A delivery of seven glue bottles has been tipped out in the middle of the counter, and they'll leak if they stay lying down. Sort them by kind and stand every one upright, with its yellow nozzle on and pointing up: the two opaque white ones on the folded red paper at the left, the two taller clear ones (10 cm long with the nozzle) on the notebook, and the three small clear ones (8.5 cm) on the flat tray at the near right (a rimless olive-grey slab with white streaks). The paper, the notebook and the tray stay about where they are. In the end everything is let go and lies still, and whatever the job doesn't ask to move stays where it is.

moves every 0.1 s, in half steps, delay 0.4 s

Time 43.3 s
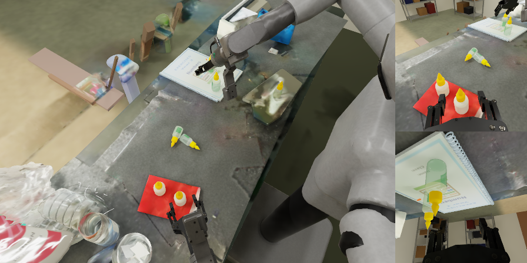C557 R508660424471580552414501449055e597577417 L493656295468530590594500534056e558581195

R469530368488480492500e444504441
R472528372493480492500
R476528381492482494500
R478526386492484494500
R484520415494488495500
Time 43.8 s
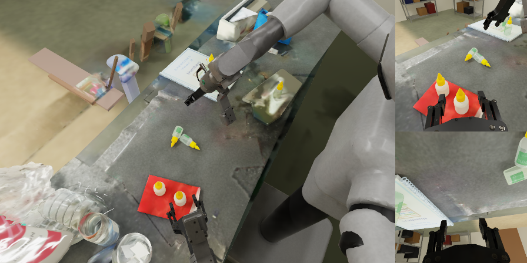C557 R498665388468588536428502431055e582578404 L493656295468530590594500534056e558581195

R488516435495490496500
R494508471
R497502488
hold
hold
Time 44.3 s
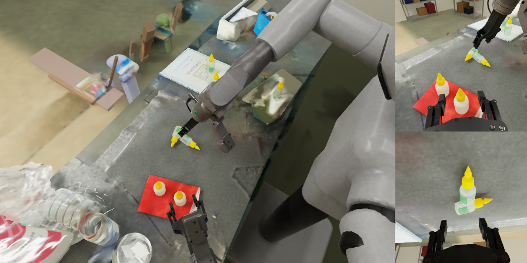C557 R493671363468591527438501422055e572582392 L493656295468530590594500534056e558581195

hold
R501522498
R500542500500502500500
R501560503
R501566503
R502554501
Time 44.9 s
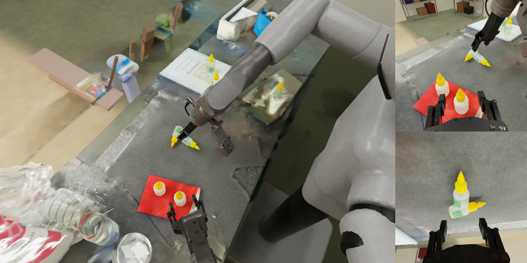C557 R492672360468591525440501420055e571584390 L493656295468530590594500534056e558581195

R502538501
R500520500500502500460
R501510503500502500460e502520505
R499504502500502500470e501514507
R502504501498502499485
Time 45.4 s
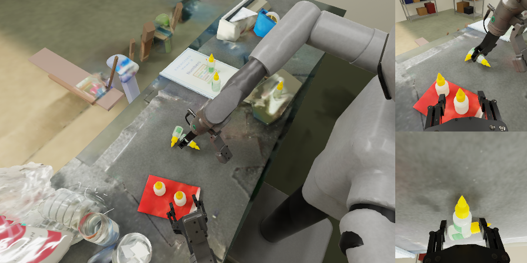C557 R492685359469592525439501421055e569590389 L493656295468530590594500534056e558581195

R502502501500500500485
R502502501500500500485
hold
hold
hold
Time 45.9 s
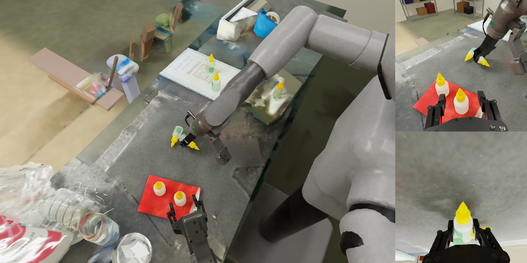C557 R491686359469591525438501421031e570592390 L493656295468530590594500534056e558581195

R505474504497502501490
R508446506
R532424535479516503490
R561420557460530506490
R583430587453542507490
R592442583450542508490
R599454586450542508490
R601460587450544508490
R603468586453544507490
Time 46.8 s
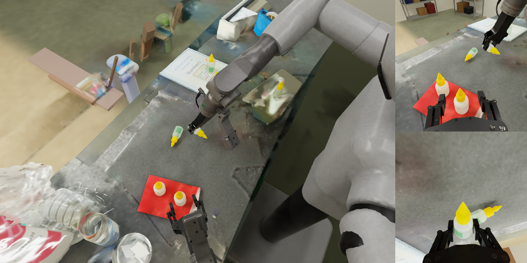C557 R502674367471595511427486433031e583587405 L493656295468530590594500534056e558581195

R602472588453544507490
R606476585453544507490e692544510
R607478588455546507490e686540485
R611484583455548507490
R611486583454548509490
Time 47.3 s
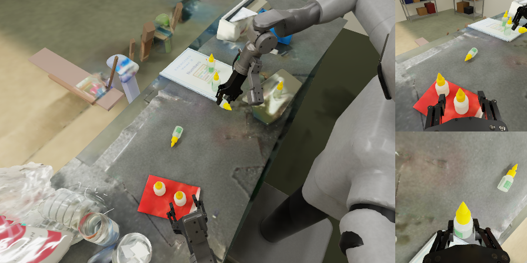C557 R527664387464591481411460477031e624590428 L493656295468530590594500534056e558581195

R614492582452548508490
R616498583453548507490
R617510579451548506490
R618518573449548505490
R617538561447544504490e541470460
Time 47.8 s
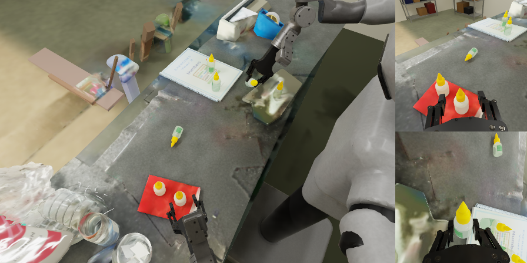C557 R554659407446575462416456531031e667596422 L493656295468530590594500534056e558581195

R613550551445538505490e514470484
R600574536449530500490
R587586527454522499490
R549572509470510497490
R525562503488504497490
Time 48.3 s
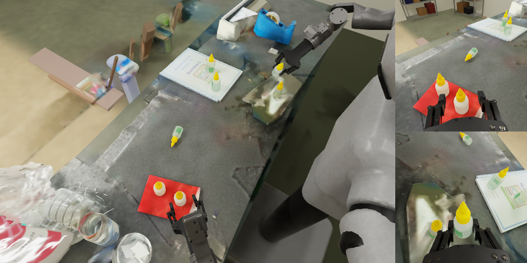C557 R581661423425550457440477577031e686593408 L493656295468530590594500534056e558581195

R504530500
R503514499
hold
hold
hold
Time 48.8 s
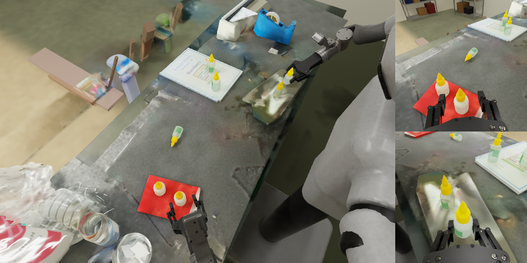C557 R595675428418537456452499588031e681594413 L493656295468530590594500534056e558581195

R497506501
R497512501
R500514500
R501512498
R500508500498500499521
R500504500498500499521
R500502500501500498517
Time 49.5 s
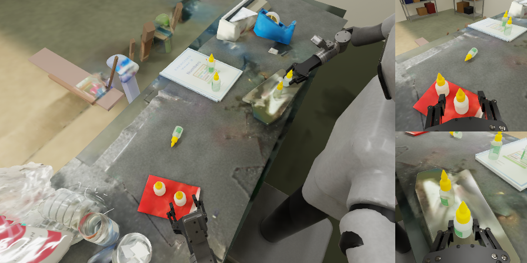C557 R595678428419537456452499588031e679594415 L493656295468530590594500534056e558581195

R501502498501500498505
hold
hold
hold
R519478511 L493502530495510497500
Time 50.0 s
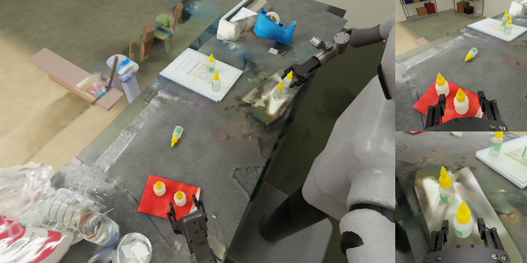C557 R595680428419538456452500588050e679595415 L493656295468530590594500534056e557581195

R539456520 L485504561491520496500
R527418522 L476502604488534497500
R507392512504504502500 L472506626482542496500
R477382493 L469508642480544500500
R458390481e529466461 L468510644481542502500
R459414479501496503500e512470479 L470518645481538502500
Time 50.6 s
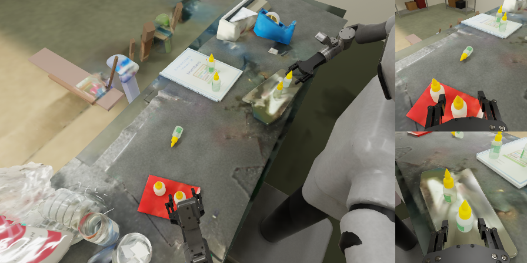C557 R599676429419538455451501587051e681593413 L492657301475534590596499528056e553584195

R473442483 L470522645480536504500
R487474490 L475526634481532507500
R495490496 L475526623482528509500
L481522593486520507500e453530615
L486516568489512504500e472520588
